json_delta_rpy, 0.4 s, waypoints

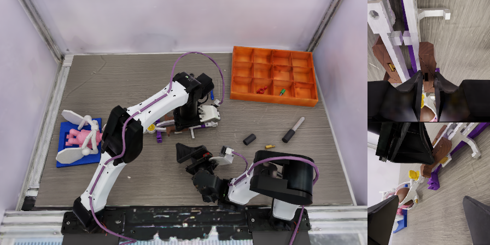R 221 -10 88, 96 22 -16, -2 -52 -86, 89. L 325 18 69, 0 -1 -100, -99 -11 0, 16. Camera -162 -9 962, 49 1 -87, -1 -100 -2

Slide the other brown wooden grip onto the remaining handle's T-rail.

{"right": {"position": {"x": 0.4, "y": 1.0, "z": 0.2}, "rotation": {"roll": 0.0, "pitch": 0.0, "yaw": -0.1}, "grip": 1.00}, "left": {"position": {"x": 0.1, "y": -0.4, "z": -2.2}, "rotation": {"roll": -0.1, "pitch": 0.0, "yaw": 0.5}, "grip": 0.00}}
